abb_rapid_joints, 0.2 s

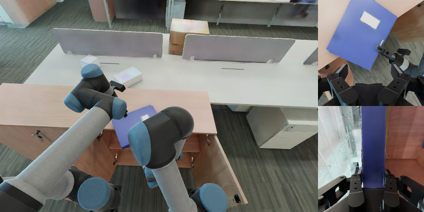R joints -143 -53 142 -89 103 -90, 350 116 833, 91 41 -1, -1 0 -100, 35. L joints -199 -109 119 -105 -102 13, 375 207 1089, 1 -23 -97, -54 -82 19, 85. Camera -102 -4 1757, 63 0 -78, 3 -100 3
T_ROB_R: MoveAbsJ [-142.6,-53.2,142.1,-88.6,103.5,-90.0], vmax, fine, tool0;
T_ROB_R: g_MoveTo 34.9;
T_ROB_L: MoveAbsJ [-199.4,-109.0,118.9,-104.9,-102.1,13.3], vmax, fine, tool0;
T_ROB_L: g_MoveTo 84.9;

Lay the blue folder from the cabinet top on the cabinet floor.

T_ROB_R: MoveAbsJ [-142.6,-53.4,141.8,-88.1,103.5,-90.0], vmax, fine, tool0;
T_ROB_R: g_MoveTo 20.2;
